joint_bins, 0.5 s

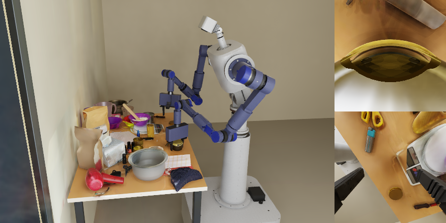R joints -61 79 78 -131 23 127 -37, 328 -252 134, 6 12 -99, 89 -46 -1, 81. L joints 43 109 -30 -77 -12 104 -3, 311 19 12, 1 -1 -100, -88 -47 0, 76. Camera 560 1774 902, -10 -93 -34, -99 11 0

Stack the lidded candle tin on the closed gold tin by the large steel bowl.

128 128 128 128 128 128 128 254 128 128 128 128 127 127 128 199
